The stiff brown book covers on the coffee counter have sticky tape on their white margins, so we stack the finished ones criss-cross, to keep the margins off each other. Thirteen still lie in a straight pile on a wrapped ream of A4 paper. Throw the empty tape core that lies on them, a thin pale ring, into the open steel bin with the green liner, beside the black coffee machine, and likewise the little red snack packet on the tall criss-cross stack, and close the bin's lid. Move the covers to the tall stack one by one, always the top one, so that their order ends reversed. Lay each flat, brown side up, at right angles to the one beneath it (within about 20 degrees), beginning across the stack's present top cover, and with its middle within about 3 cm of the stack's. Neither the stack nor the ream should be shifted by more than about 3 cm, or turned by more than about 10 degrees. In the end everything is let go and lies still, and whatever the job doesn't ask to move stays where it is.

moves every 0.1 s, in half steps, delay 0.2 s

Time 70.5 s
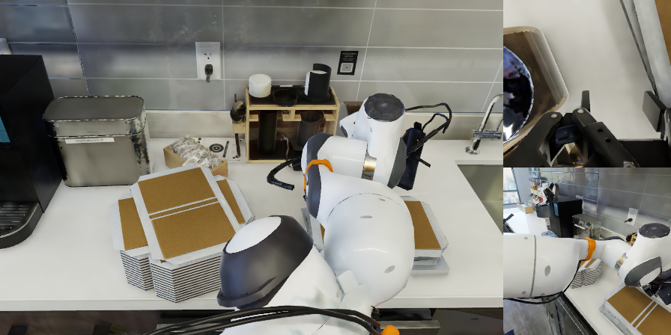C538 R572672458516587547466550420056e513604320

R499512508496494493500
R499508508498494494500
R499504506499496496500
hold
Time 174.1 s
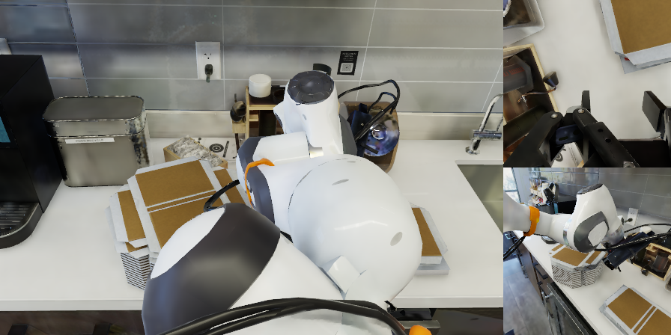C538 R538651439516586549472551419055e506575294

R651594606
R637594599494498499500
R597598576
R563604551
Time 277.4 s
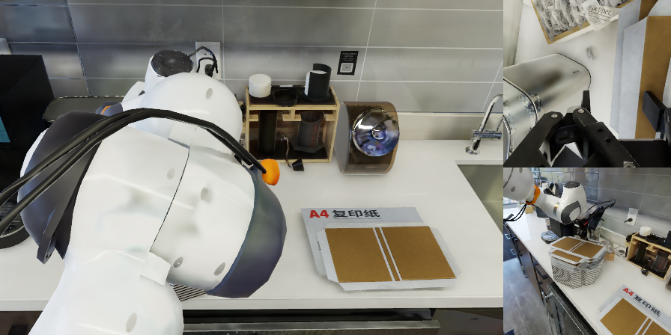C538 R449653457481587546534550420055e480564316

hold
R497496497
R496492493498498501500
R502492480
R507492471
R512494459
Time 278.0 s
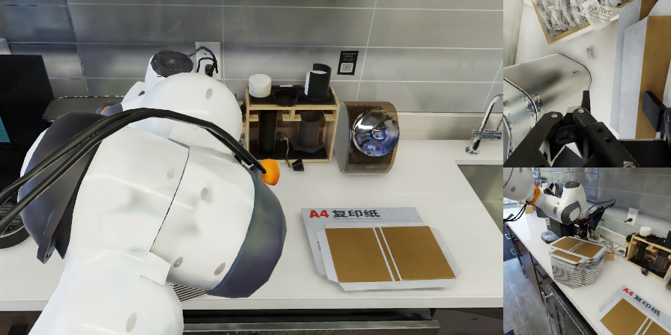C538 R449653457481587546534550421055e481564316

R517498452
R522498448
R525498446
R527498444
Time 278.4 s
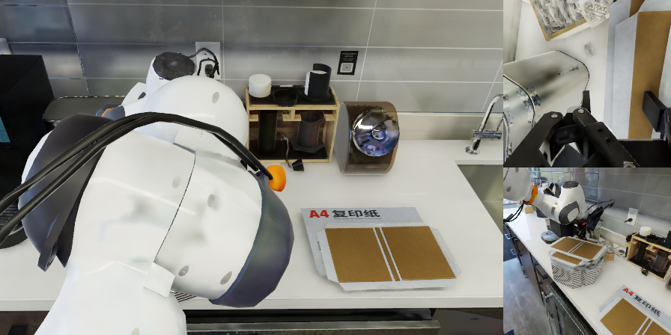C538 R449653453479586546533551421055e482563313

R528498443
R529498445498498494500
R529498447498498494500
R529500447498498494500
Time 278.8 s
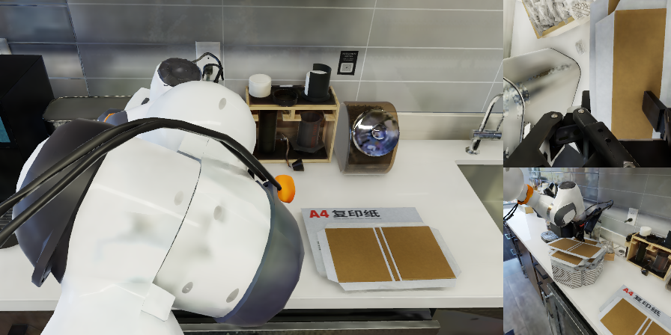C538 R451653448478586546533551421055e483561308

R529500447498498494500
R531500446498498494500
R531502446498498494500
R531502446498498494500
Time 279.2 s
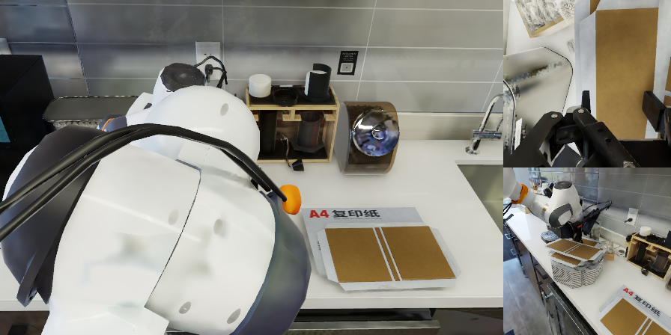C538 R454652442478586547533551421055e484559303

R531504446498498494500
R531506446496498495500
R530506449496498495500
R524504460496496495500
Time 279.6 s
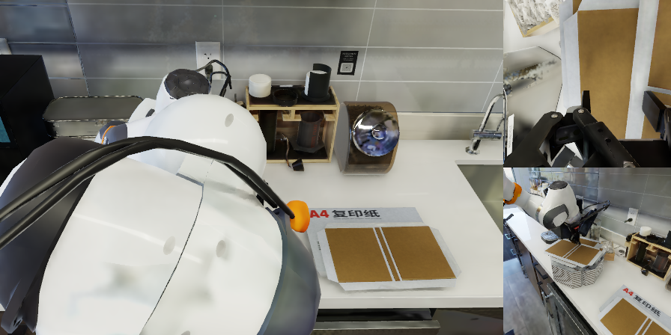C538 R456652436478586547533552421055e485558298

R518502472496496495500
R515488480496496495500
R511474485497496497500
R520454465
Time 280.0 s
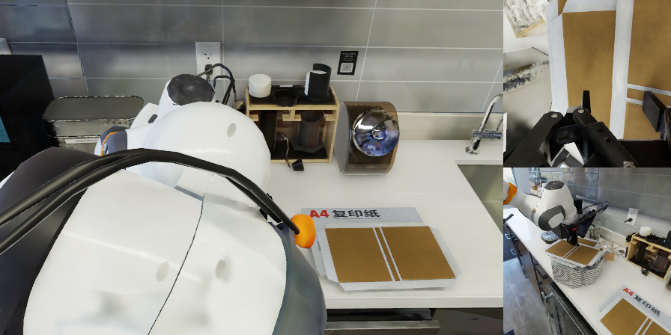C538 R458652433479586547533551421055e485557293

R530436449502496499500
R547446412508496501500
R561466385515496506500
R567484361520496509500
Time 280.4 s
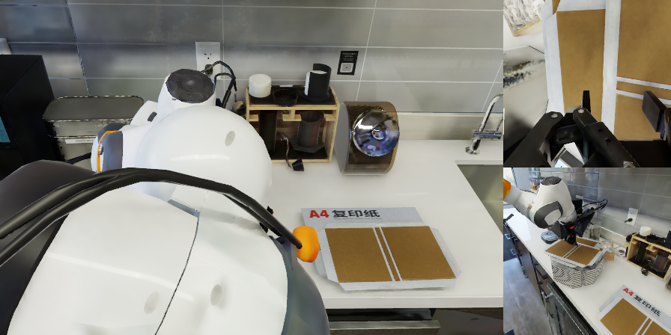C538 R460648428480586546533550420055e486557287

R563488354526494512500
R558482353531492513500
R553476354533492512500
R550474360535492510500
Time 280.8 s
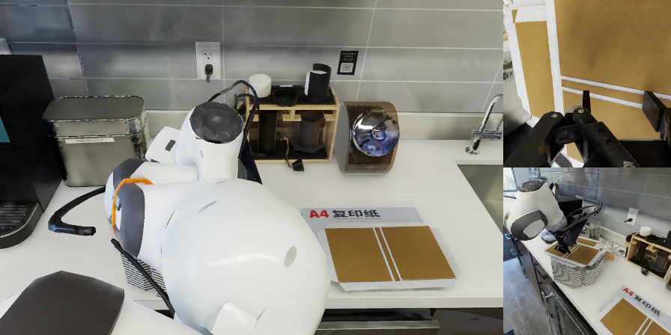C538 R471650409479584550531554422055e491561266

R551476364533494509500e497656277
R535496401526494507500e498630338
R520514439522494505500
R503524482515492503500
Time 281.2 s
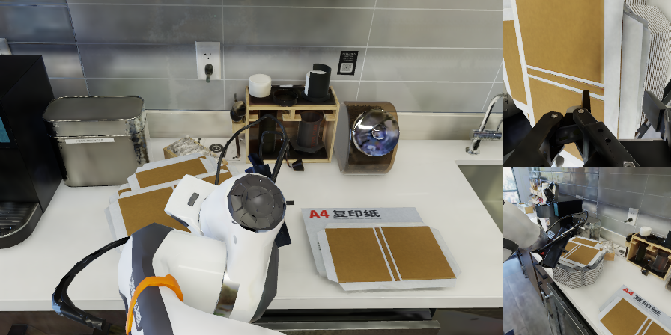C538 R479652389474576559528565429055e494574239

R499532508509494498500
R508520516506496495500
R516510516505498491500e512490521
R525502511504498489500e503490513
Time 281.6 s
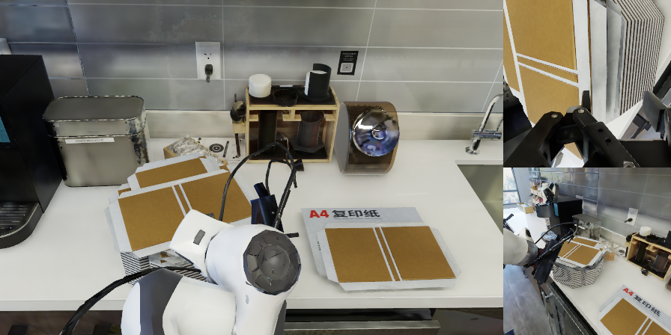C538 R477656383469570564525571434055e495585229

R530498509502500490500
R532494507501502492500
R532492507501502492500
R529494507501502492500
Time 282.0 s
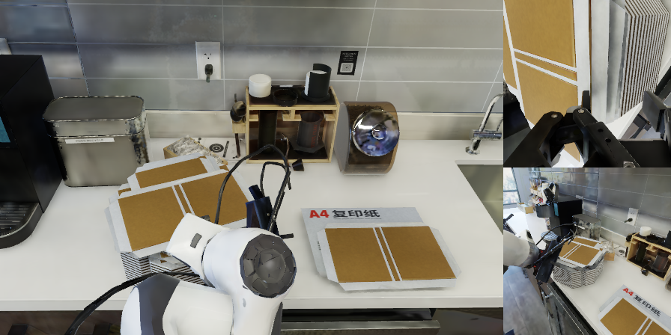C538 R476658384468570564526571435055e497585231

R522496505501500492500
R513498503501500494500
R504500499
hold
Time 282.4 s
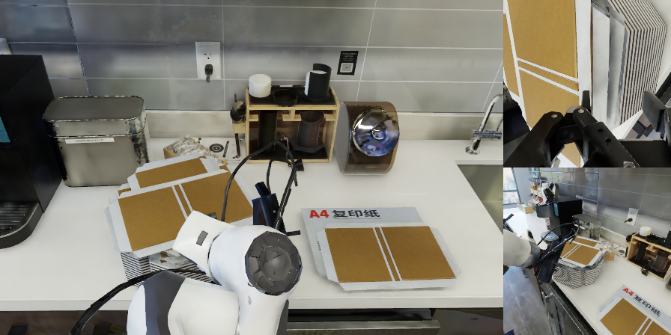C538 R480657385471570565527571435055e497584231

hold
hold
hold
hold
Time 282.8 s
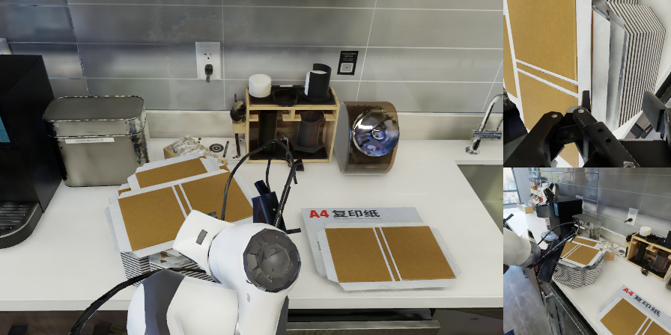C538 R480657385472571564529571435055e496583232

R499472498
R499444498
R490414513498500501500
R484394524494500502500
R462414570490502503500e542484564
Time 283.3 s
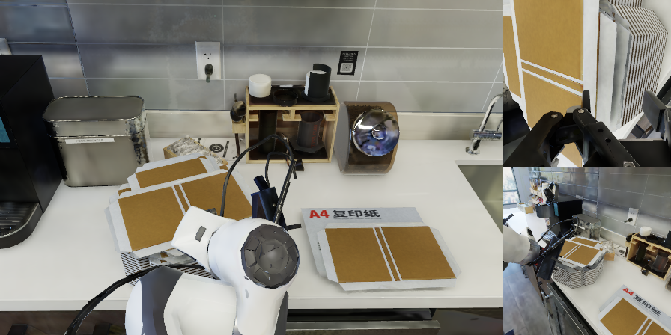C538 R480653386473571565530571436055e496583232

R447442611484502503500e553448630
R429474647480500501500
R427496669475500495500
R435506681474504490500
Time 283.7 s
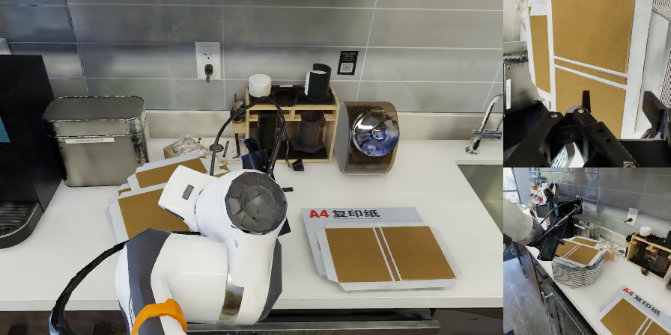C538 R475641394473572564530570435055e497580238

R443508688474508488500
R448506688477510488500
R453504687479510487500e431442724
R460510671480510488500e430466698
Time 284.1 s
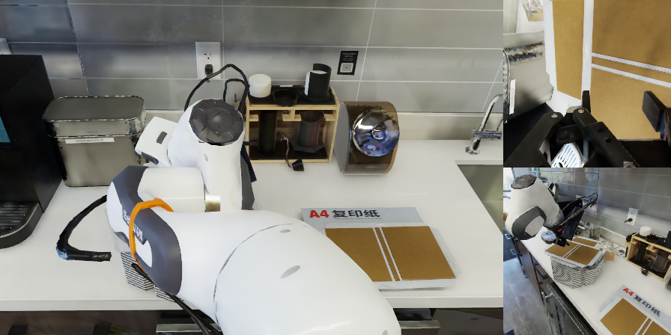C538 R462641416472579555534561429055e501569268

R467518652480510488500
R488534601484510493500
R504548559486510496500
R516556523489510499500
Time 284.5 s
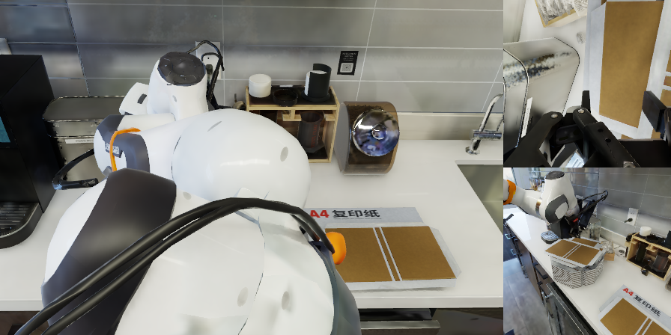C538 R452643440477584550537555425055e493563296

R521558503488510502500
R517552499493508504500
R509546498493508504500
R503536497494506502500
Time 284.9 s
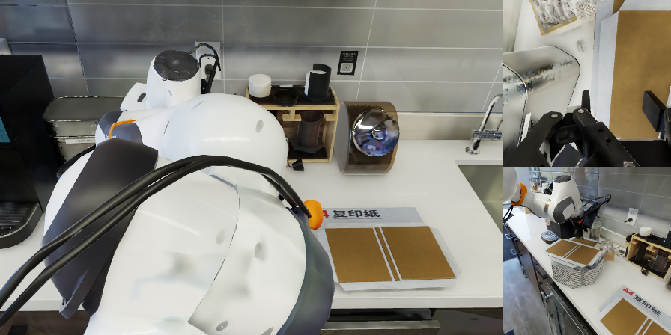C538 R453648445480586548538552423055e490563304

R499530496494506502500
R499526496494506502500
R501524494494506502500
R503524495494506502500
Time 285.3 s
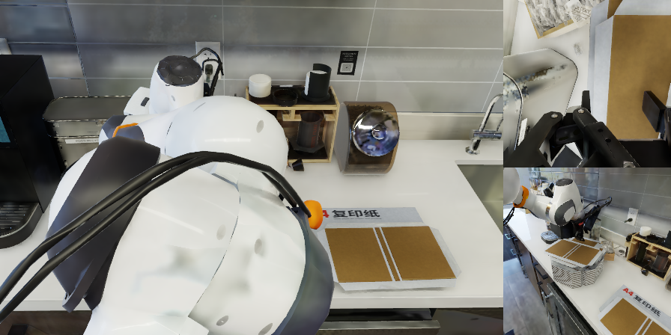C538 R453650446480586547537552423055e490563305

R503524495494506502500
R502522496494504502500
R499516496
R497508497
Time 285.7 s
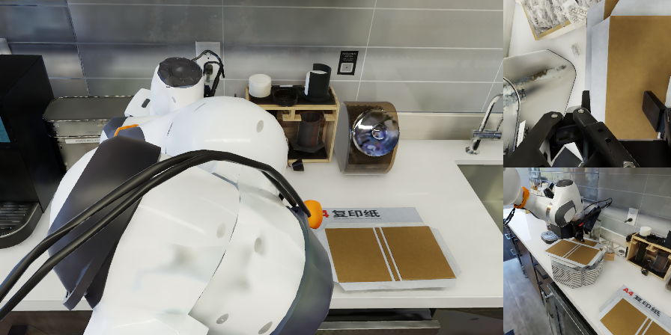C538 R454651446480586547536551422055e490564305

R497504497
hold
hold
hold
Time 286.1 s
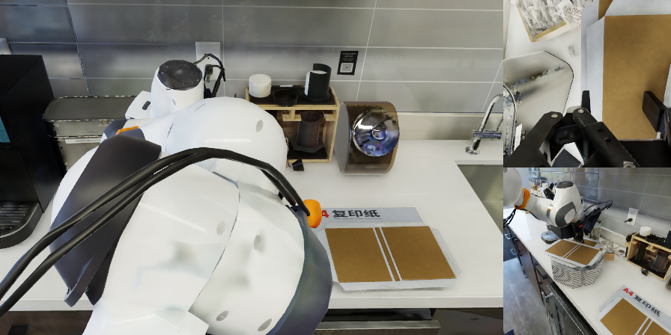C538 R454653445480587546534550421055e490564306

hold
R501502489
R506502479
R510502471
R513502463
R517502460
R518504459
R518504459
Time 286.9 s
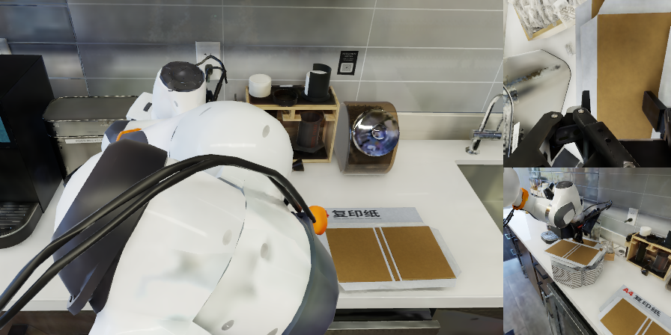C538 R454653443480587546534550420055e491564304

R517504458
R517504458
R517506458
R517506458
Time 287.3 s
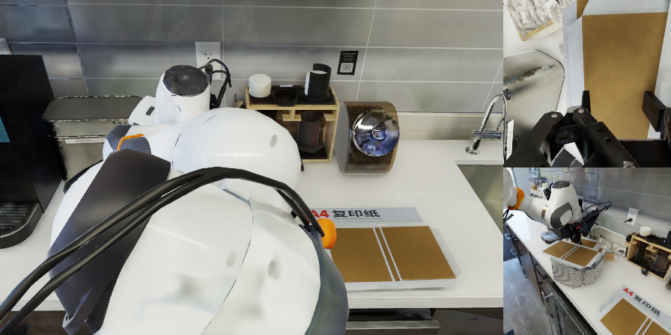C538 R456652439480587546533550420055e492563300

R517508458
R517506458
R517506458
R514504467
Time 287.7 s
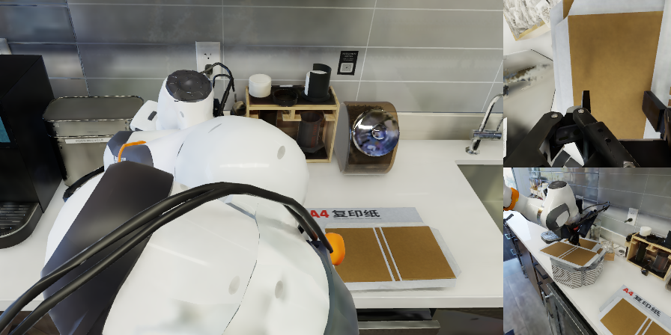C538 R458652434480587546533550420055e493562295

R511504475
R507490481
R506476485
R516456466
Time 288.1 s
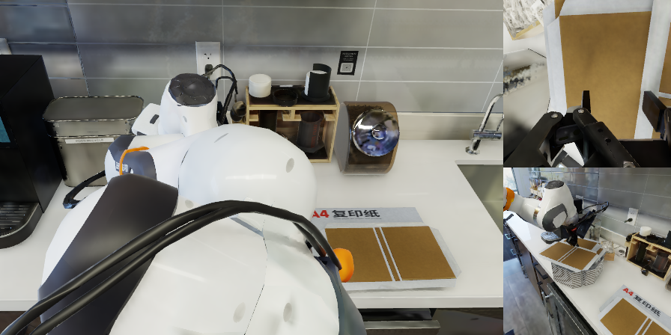C538 R459652431480586546532550420055e494562291

R525440448504496499500
R542454413513496503500
R554476383518496506500
R559498361522496508500
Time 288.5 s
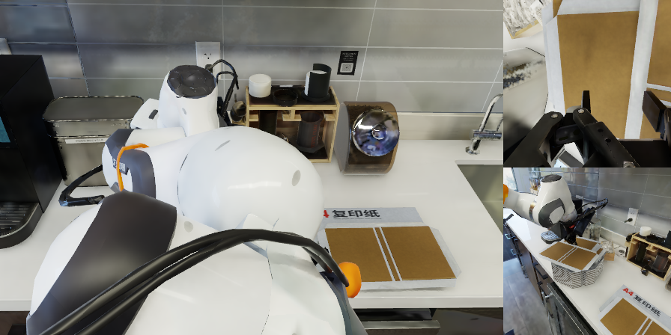C538 R461647427481587545533549419055e495562285

R554502352527494511500
R547498352531494513500e533604286
R541492355533492514500e519626279
R536488358534492516500
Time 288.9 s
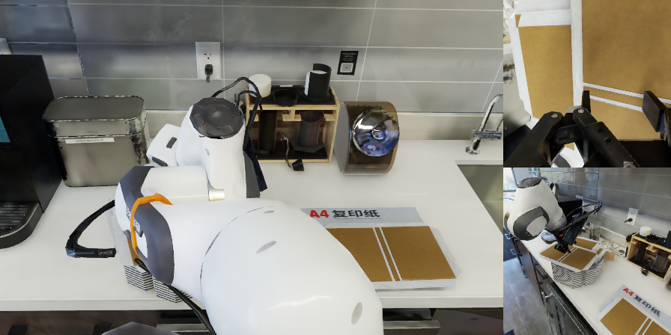C538 R473649408481585550531553421055e498567263

R533486364536492515500
R518504402530492511500
R503522441525492508500e489604402
R486534483517492504500e513562466
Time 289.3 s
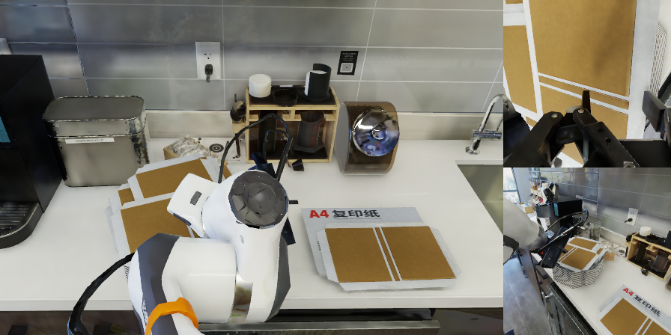C538 R481651387476577559528564428055e498582236

R479538512511492501500
R484522521510494500500
R491510520507498499500
R501500514
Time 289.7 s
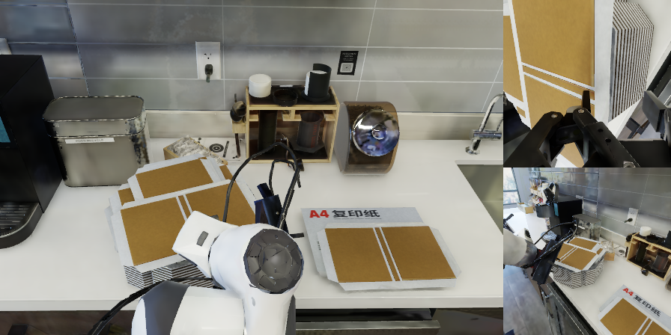C538 R480657382472572563527569433055e498594225

R510498510
R512498508503502495500
R512498508
R512500505
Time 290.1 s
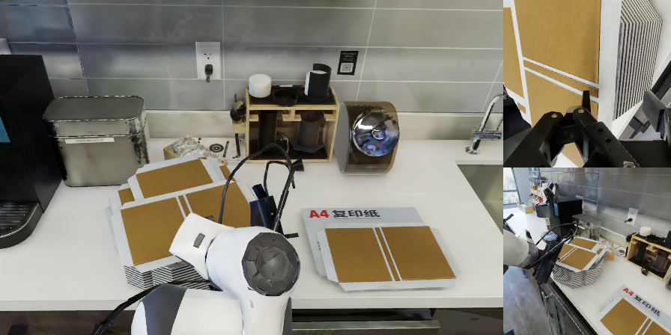C538 R478657383470571564527570434055e500594227

R508502504
R507502502
hold
hold
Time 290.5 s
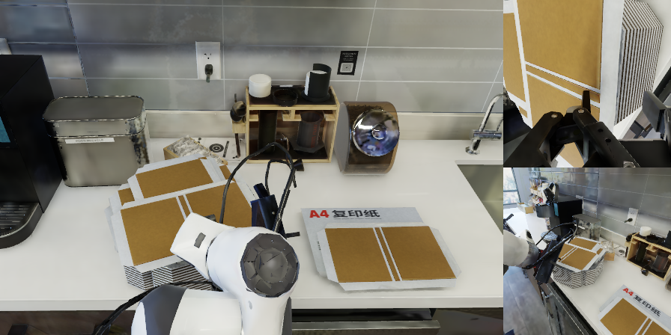C538 R480657384472571565528571435055e499592228

hold
R498496501
R497496500
R497496500
R497496500
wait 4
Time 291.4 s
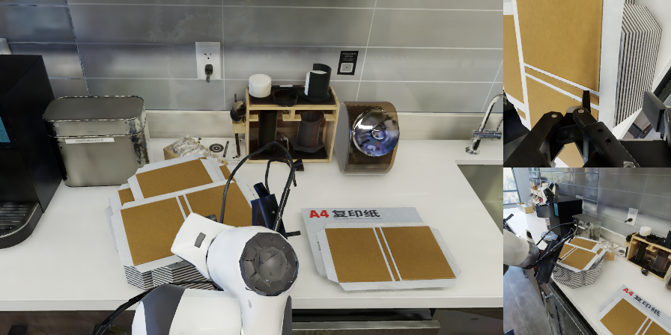C538 R480657384473571565529570435055e499591229

R489498512500502503500
R479496525
R481496524
R487500519
R497504513497506500500
R505506506497508500500
R507506505497508500500
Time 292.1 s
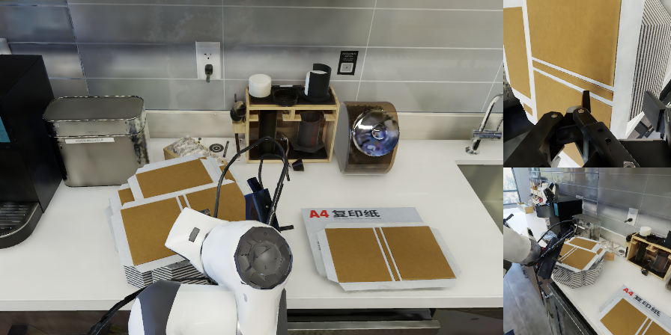C538 R477656386471570565529571436055e501590231

R504508502497506500500
R503506500
hold
hold
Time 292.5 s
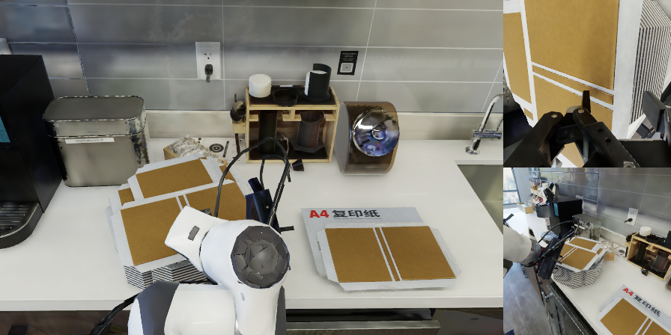C538 R478657387472571565527571435055e501588232

hold
hold
hold
hold
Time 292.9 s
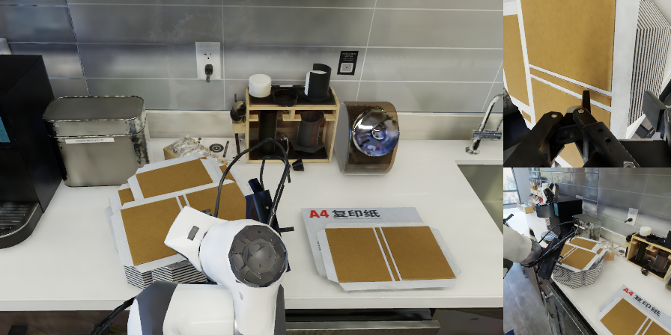C538 R478657387473571565527570434055e500587233

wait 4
R498498501501500502460
R498496501501500502460
R498498501501500502460
R500498500500500500460
R500498500500500500469
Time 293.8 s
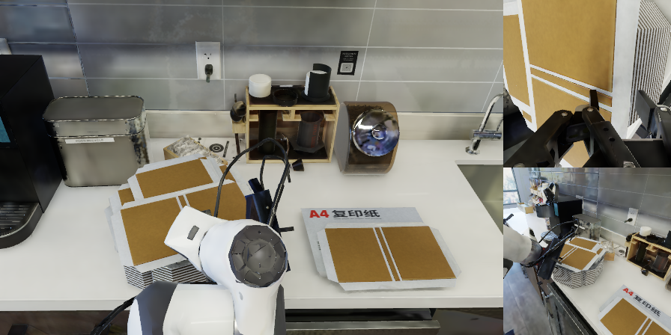C538 R478657387473571565527570434036e500587233

R500500500500500500479
R504506486497498500480
R508508472496498498481
R510484471496498498481
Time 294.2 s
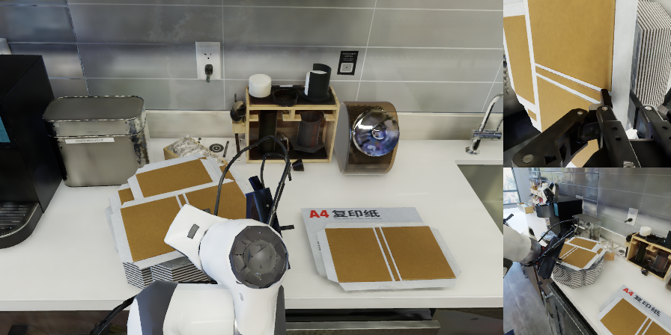C538 R478655388473570567526572436020e501588232

R510462471e488552448
R504426483e494554455
R496398498
R486374524
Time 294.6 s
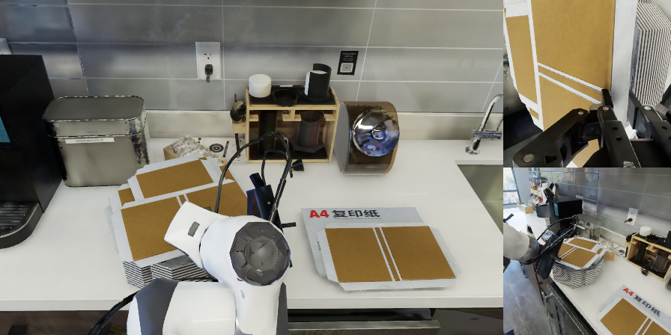C538 R478652386473570566527571435018e500591230

R480362545497500503485
R477356550497498503487
R481354549494498502489e537474563
R540384539491502502491e529482551
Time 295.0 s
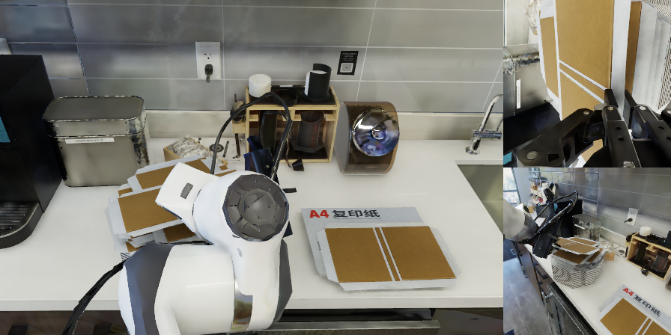C538 R477634390474569567527572436010e502595229

R598414530490508500493
R657454526488514502494
R690480522487516500495
R702496525489516499495
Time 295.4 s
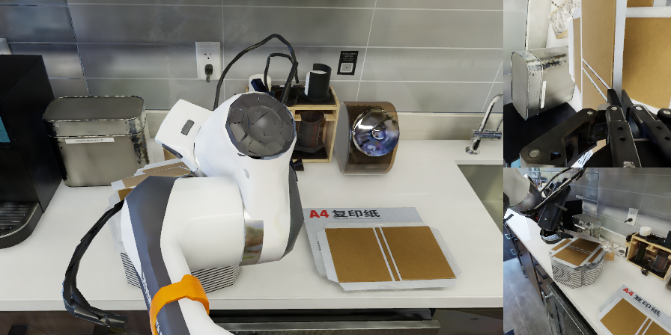C538 R481616396475570567525571435005e506592236

R702500527489514499495
R700502532489514496495e520476559
R699500533489512496495
R697510534488512495496
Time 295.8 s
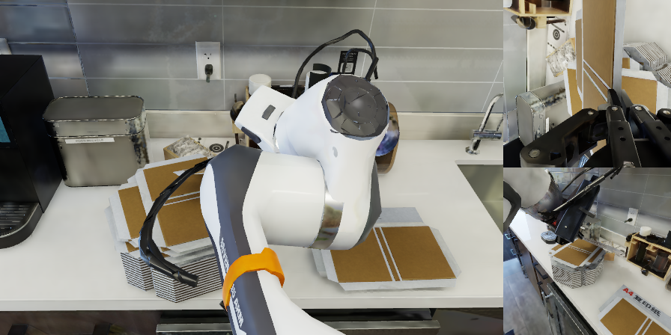C538 R510615399481572567517569430005e509593240

R699518533486514493496
R695538531485514492496
R689552528484514493496
R679572525484512493496
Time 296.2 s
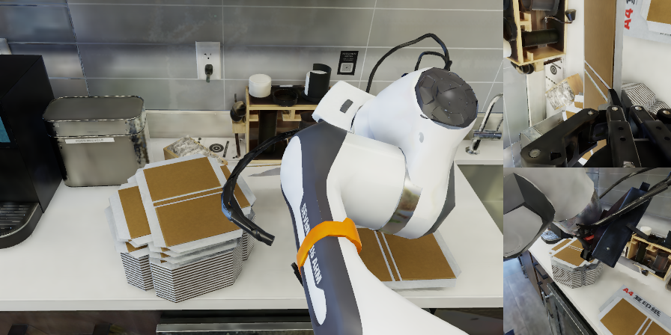C538 R538617404487574566511567427005e513593248

R671586522484510493496
R657596518484510493496
R645602515485508494496
R603602508488504495496
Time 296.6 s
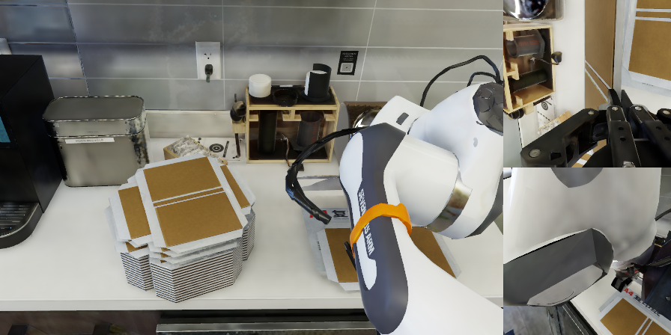C538 R562629408493578562506562422005e518594259

R568602504492500496496e513516541
R536592481e507516499
R521592454500498500496
R512596433503496500495
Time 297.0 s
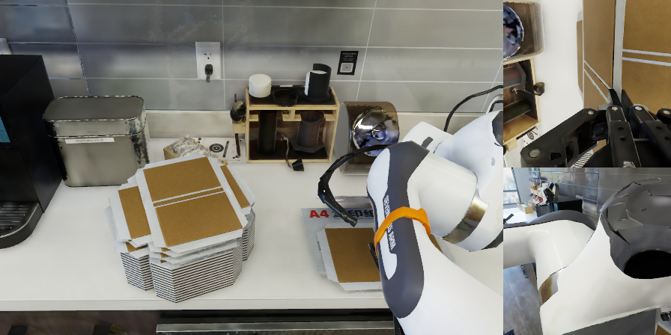C538 R577643410497581558503558419005e521597267

R505606421504496502495
R497612422504496502495
R494612427504496502494
R490602441503496500493
